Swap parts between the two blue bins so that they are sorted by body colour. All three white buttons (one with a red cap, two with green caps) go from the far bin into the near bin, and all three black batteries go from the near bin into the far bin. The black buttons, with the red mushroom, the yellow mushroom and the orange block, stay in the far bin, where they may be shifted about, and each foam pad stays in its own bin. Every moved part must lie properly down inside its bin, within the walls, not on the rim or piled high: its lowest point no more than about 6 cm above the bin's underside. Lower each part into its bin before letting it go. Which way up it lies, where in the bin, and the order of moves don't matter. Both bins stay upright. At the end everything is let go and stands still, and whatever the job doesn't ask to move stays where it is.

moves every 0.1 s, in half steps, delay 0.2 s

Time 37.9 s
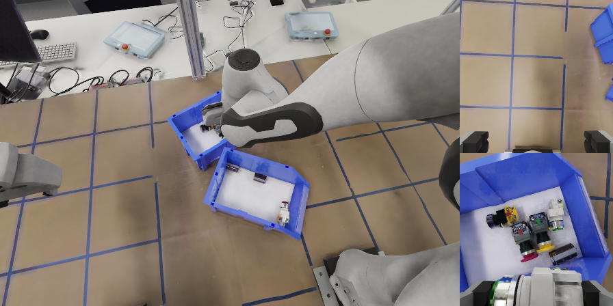C566 R503658345495599509596503527062e572542270 L400608273502600500597498524078e426535157

R515500430496518501490
R513500429496518499490
R512500427494516499490
R510500426494516499490
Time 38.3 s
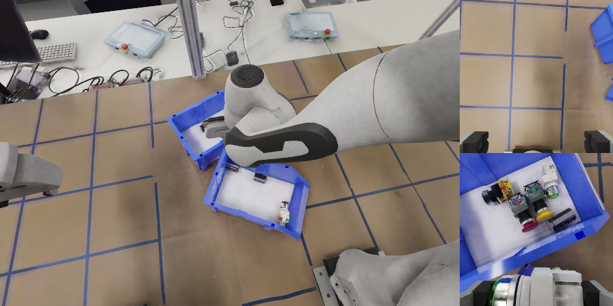C566 R506658331496600506599503514062e575537262 L400608273502600500597498524078e426535157

R513500429494518501490
R513500429494518499490
R511500429494518501490
R511500429494518499490
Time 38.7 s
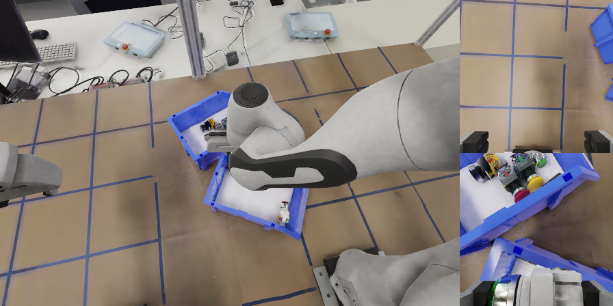C566 R508658316497600502600503501062e577533254 L400608273502600500597498524078e426535157

R512500427494516499490
R511502429494516499490
R511508429496518501490
R513516431496518501490
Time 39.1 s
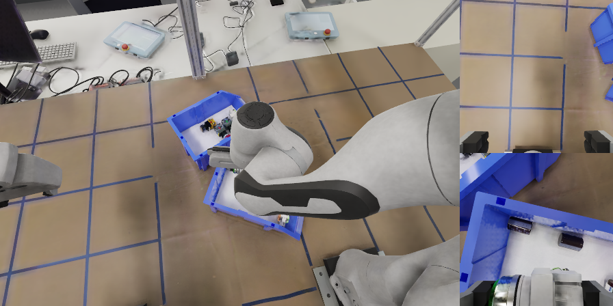C566 R510658301498600497599501488062e580531247 L400608273502600500597498524078e426535157

R513520431496516501490
R508538446496512499490
R504554462496510499490
R504564472498508500490
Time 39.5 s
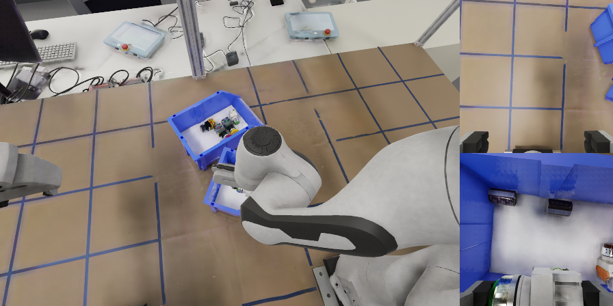C566 R513662287498600494597501477062e580530245 L400608273502600500597498524078e426535157

R499566485
R497560493
R498558502
R499546504
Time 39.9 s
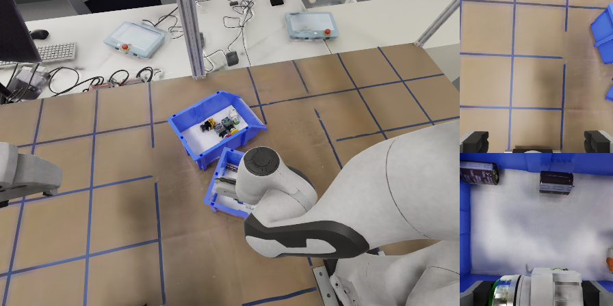C566 R513675283498600493596500474062e574533251 L400608273502600500597498524078e426535157

R496534501
R497528497
R497526497
R498522500
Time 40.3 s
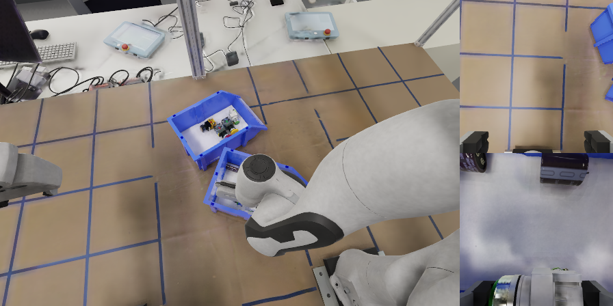C566 R513683283498600493596500474062e568537257 L400608273502600500597498524078e426535157

R498516502
R498516500
R498518500
R498518500
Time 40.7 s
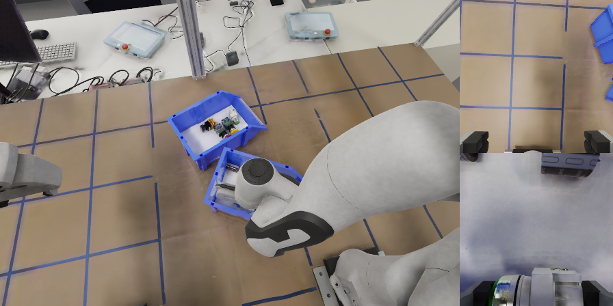C566 R513687283498600493596500473062e565540260 L400608273502600500597498524078e426535157

R498514500
R498508500
hold
hold
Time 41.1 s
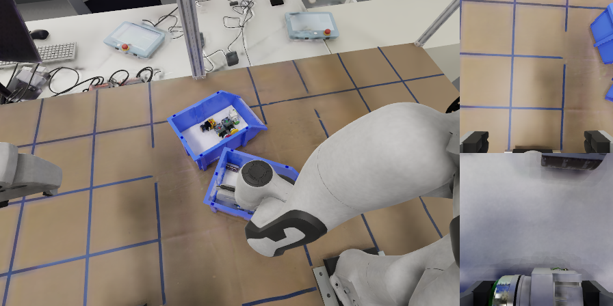C566 R513689283498600494596500473062e563541261 L400608273502600500597498524078e426535157

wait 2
R498500500500500500514
R500500500500500500510
R500500500500500500510
hold
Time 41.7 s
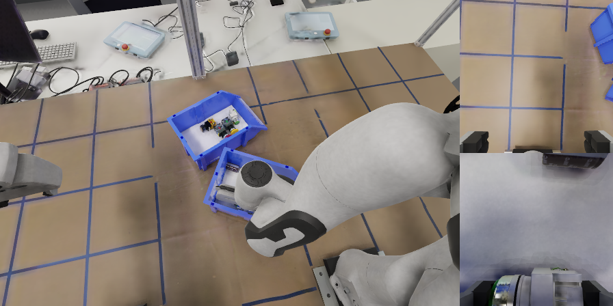C566 R513689283498600494596500473070e563542261 L400608273502600500597498524078e426535157

hold
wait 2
R507468514502502498500
R514434528507504497500
R529434547515506495500
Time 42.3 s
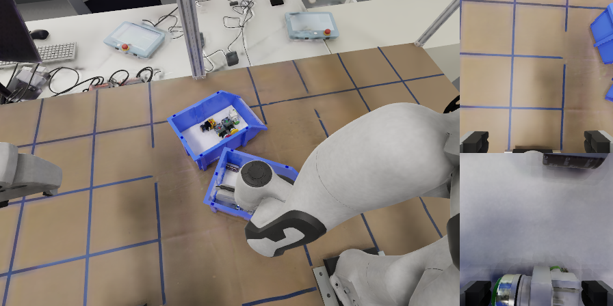C566 R513689284498600494596500473072e565540259 L400608273502600500597498524078e426535157

R536466551520506492500
R533498546518506492500
R519498535513504495500
R512490529511504496488
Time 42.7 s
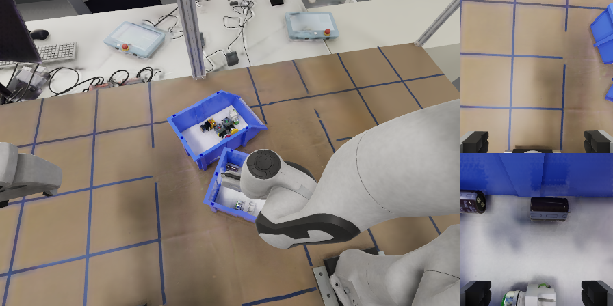C566 R520680294503600506595499468072e571535254 L400608273502600500597498524078e426535157

R513494523511504496488
R515496524509504498500
R512496521507502497500
R509498516507502497500
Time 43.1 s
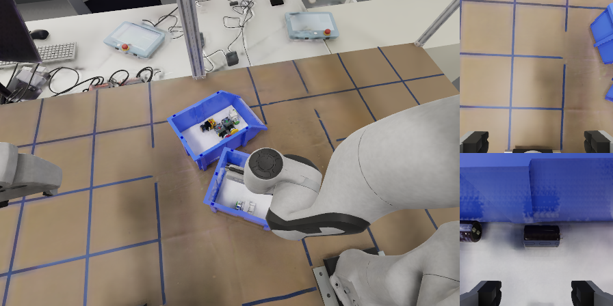C566 R523678300505599513594500466060e570535253 L400608273502600500597498524078e426535157

R505498513507502497500
R504500511
R505498515504502499500
R507498516
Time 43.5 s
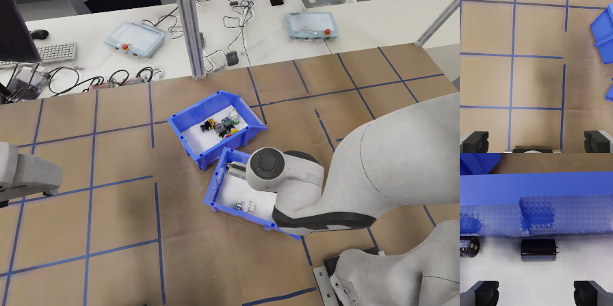C566 R524678302507598517594500465060e570535253 L400608273502600500597498524078e426535157

R504498509
hold
hold
hold
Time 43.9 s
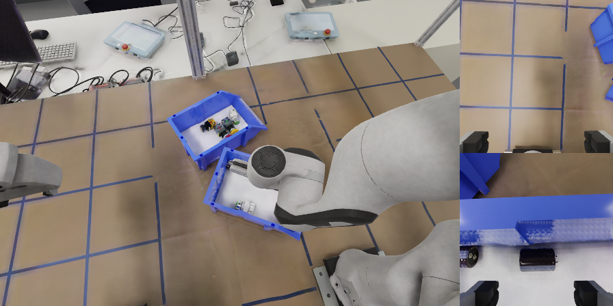C566 R525677304507598518593500464060e570536254 L400608273502600500597498524078e426535157

hold
R501506504502500498500
R503510507
R503512507
R501510506504498501500
R503510507
R503510507
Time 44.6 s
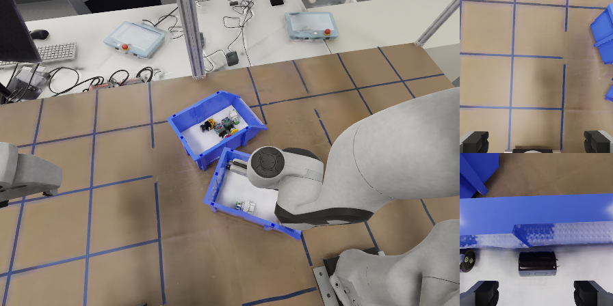C566 R526679306508598520594500465060e568537255 L400608273502600500597498524078e426535157

R503510507
R502508509502500498500
R505510507e481508494
R503510507504498499500e475510493
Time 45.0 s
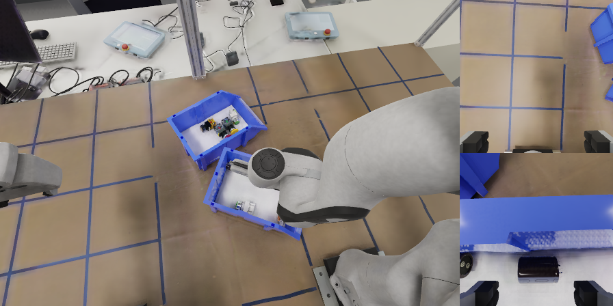C566 R526681307508597521594500465060e565538255 L400608273502600500597498524078e426535157

R501512506
R503510505
R504510509
R503510507502498500500
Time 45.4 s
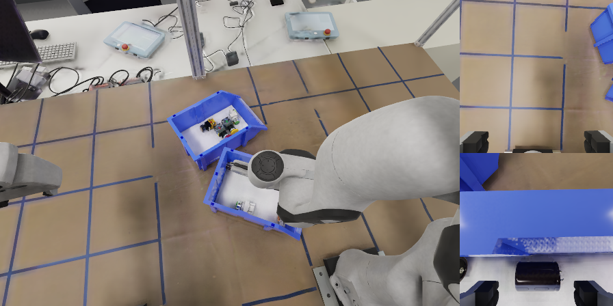C566 R527684308508597523594500466060e561540255 L400608273502600500597498524078e426535157

R503510507e479510493
R503510507e475512493
R499512504
R502510502502500500500
